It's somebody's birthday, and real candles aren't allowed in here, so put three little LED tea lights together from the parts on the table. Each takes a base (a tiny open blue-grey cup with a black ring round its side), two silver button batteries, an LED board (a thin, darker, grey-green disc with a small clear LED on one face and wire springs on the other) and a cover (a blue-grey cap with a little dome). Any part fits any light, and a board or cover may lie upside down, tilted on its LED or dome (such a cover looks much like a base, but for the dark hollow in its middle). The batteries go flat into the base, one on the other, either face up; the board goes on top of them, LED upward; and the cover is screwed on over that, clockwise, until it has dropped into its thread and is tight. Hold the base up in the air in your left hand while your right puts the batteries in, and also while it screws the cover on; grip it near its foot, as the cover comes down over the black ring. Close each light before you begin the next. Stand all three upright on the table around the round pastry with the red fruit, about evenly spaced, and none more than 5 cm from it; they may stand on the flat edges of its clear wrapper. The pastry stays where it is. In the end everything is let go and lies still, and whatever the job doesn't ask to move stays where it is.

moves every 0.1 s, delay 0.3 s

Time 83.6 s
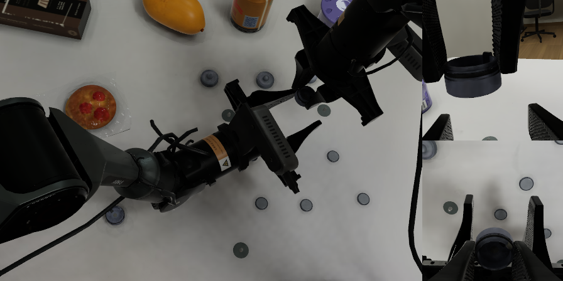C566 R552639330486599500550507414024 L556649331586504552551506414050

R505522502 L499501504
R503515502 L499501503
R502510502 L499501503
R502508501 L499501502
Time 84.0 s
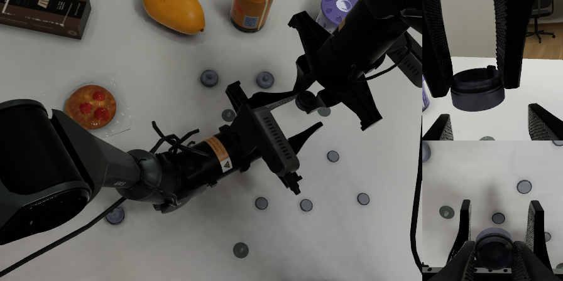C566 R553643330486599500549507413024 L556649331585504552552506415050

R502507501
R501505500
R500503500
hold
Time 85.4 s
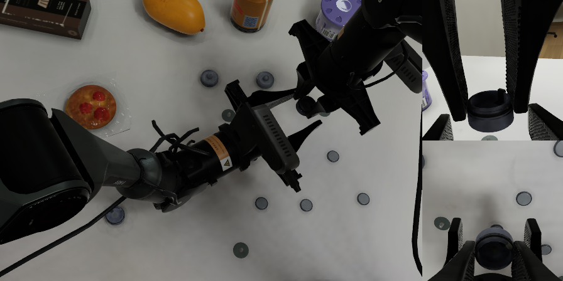C566 R555647330486599500550507414024 L556649332585505553552506415050

hold
hold
L500500500500501501460
L500500500499501501460
L500500499500501500472
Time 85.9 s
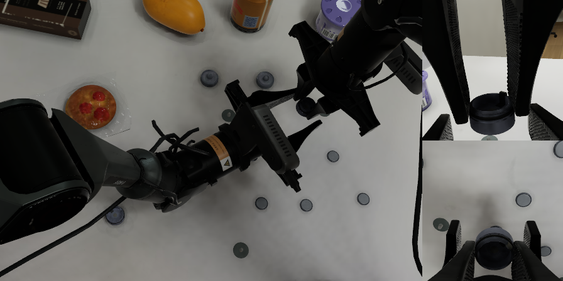C566 R555648330486599500550507414024 L556649332585505553552506415050

L500499499500500500484
L500499500500500500484
L500499499500500500484
R500500500500499500514
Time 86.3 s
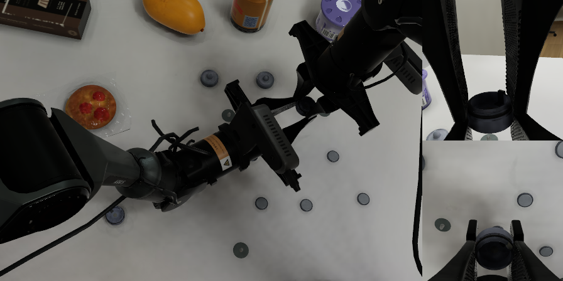C566 R555648330486599500550507414024 L556650332585505552552506415026

R500499501500499500511
R501495501500500500507
R501492501
R502484501
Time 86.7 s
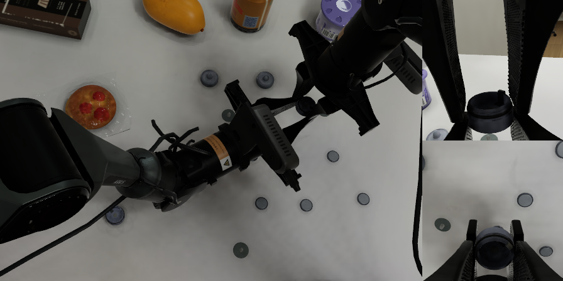C566 R555648330486599500550507414034 L556650332585505552552506415026

R502477501
R512486502503503499500 L494504494499501501490
R522498502505505497500 L488509489499501503490
R531520495504502494500 L487504488
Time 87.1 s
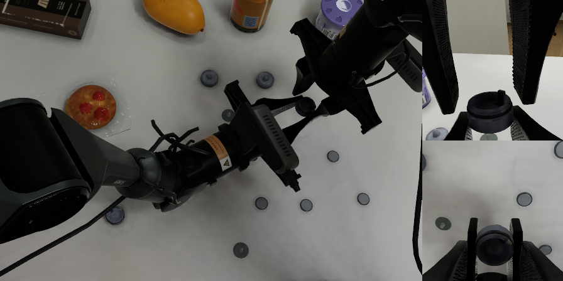C566 R555645330485599500550507414034 L556650332585506552552506415026

R535536489502498492500 L489494490499500500490
R533545484501493491500 L492481494501500498490
R530549480499490491500 L494474496502500496490
R523543483499491492500 L496474497503500496490
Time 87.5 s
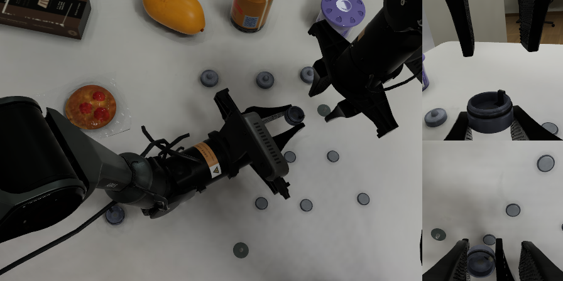C566 R565651327491600502548506413034 L551652329585511552552505415026

R517535487500492494500 L497478498503500496490
R509526495501495497500 L499486499502500497490
R505521500502497499500 L500492499
R502513502 L500496499
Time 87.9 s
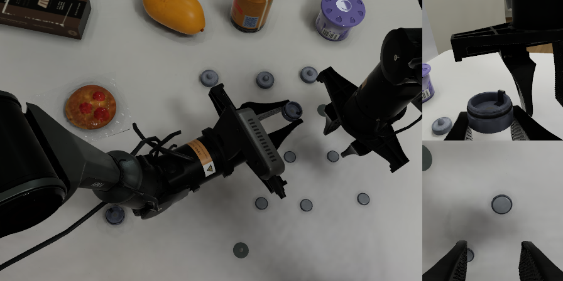C566 R571663321498600499555501417034 L550645328585508552552505415026

R501507502 L500497499
R501503501 L500496499
L501496499
L501497500
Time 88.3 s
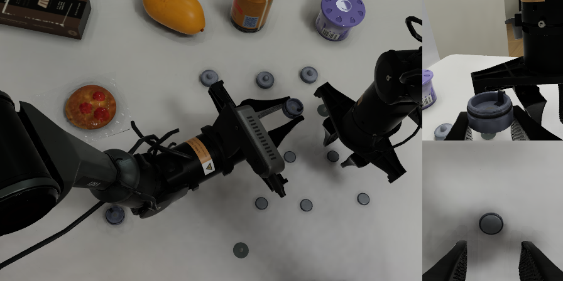C566 R572668321499600501557502418034 L549644328585507552552505415026

L501498499
hold
hold
hold
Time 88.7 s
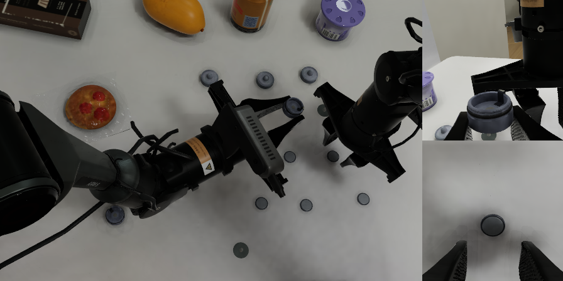C566 R572668321499600501557502418034 L549644328585506552552505415026

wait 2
R501506501
R501513502
R501517502
R501517502
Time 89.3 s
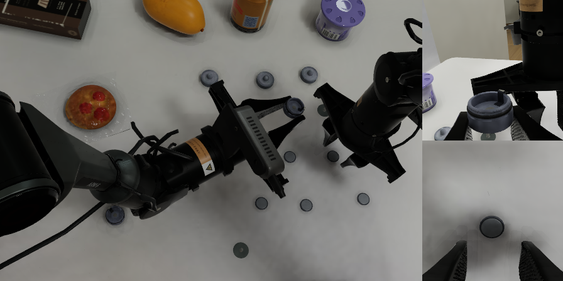C566 R573669321499600501557502418034 L550643328585506552552505415026

R501513502
R500509502
R500504501
hold
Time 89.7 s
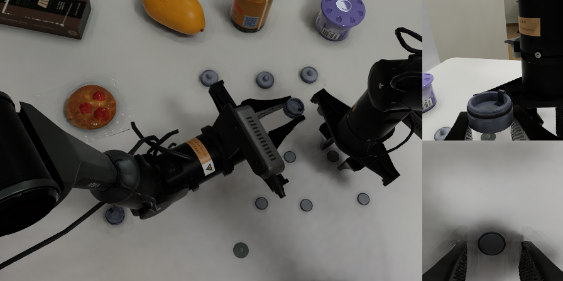C566 R573675322499600501557501418034 L550643328585506552552505415026

hold
hold
R500500500500500499474
R499500500500500499474
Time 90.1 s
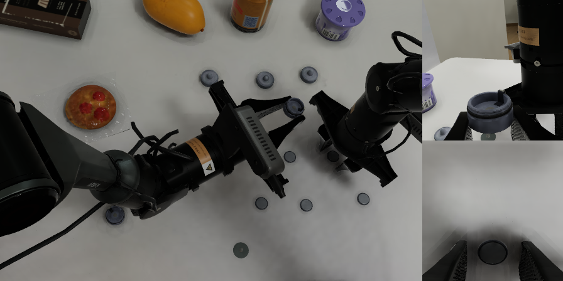C566 R573675322499600501557501418034 L550643328585506552552505415026

R499500501500500500487
R498500500500501500491
R499493500500500500491
R499486500500501500491
